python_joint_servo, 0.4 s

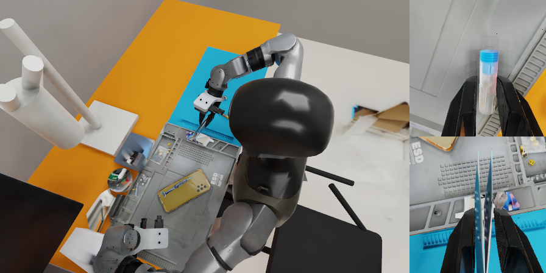R joints -28 -97 39 -25 51 14 44, 205 -152 98, 12 60 -79, 98 -21 -1, 15. L joints -60 69 -63 32 17 -64 -68, 228 240 23, -16 -7 -98, -41 91 0, 15. Camera 65 201 746, 17 -42 -89, -94 -35 -1
right.servo_j([-0.496, -1.693, 0.687, -0.440, 0.896, 0.242, 0.773])
right.gripper.move(0.015)
left.servo_j([-1.048, 1.204, -1.107, 0.550, 0.301, -1.117, -1.184])
left.gripper.move(0.015)

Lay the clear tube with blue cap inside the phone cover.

right.gripper.move(0.013)
left.servo_j([-1.097, 1.399, -1.121, -0.183, -0.003, -0.416, -1.383])
left.gripper.move(0.013)
